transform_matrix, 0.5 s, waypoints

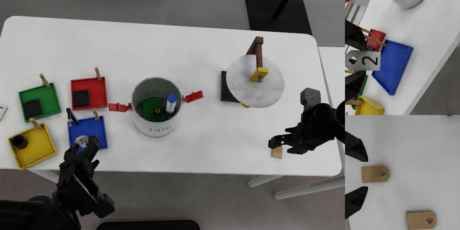R 403 -436 40, 0 0 -100, -25 -97 0, 47. L 407 214 103, 67 14 -73, -43 88 -23, 35. Camera 168 21 962, 36 -9 -93, -2 -100 8
right matrix: 0.969 -0.247 -0.005 0.403 -0.247 -0.969 0.001 -0.436 -0.005 0.000 -1.000 0.040; gripper: 0.047
left matrix: -0.604 -0.427 0.673 0.407 -0.463 0.875 0.140 0.214 -0.649 -0.227 -0.727 0.103; gripper: 0.035

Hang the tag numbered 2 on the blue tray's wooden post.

right matrix: 0.969 -0.247 -0.005 0.403 -0.247 -0.969 0.002 -0.436 -0.005 -0.001 -1.000 0.040; gripper: 0.048
left matrix: -0.608 -0.219 0.763 0.439 -0.163 0.975 0.150 0.183 -0.777 -0.033 -0.629 0.078; gripper: 0.000
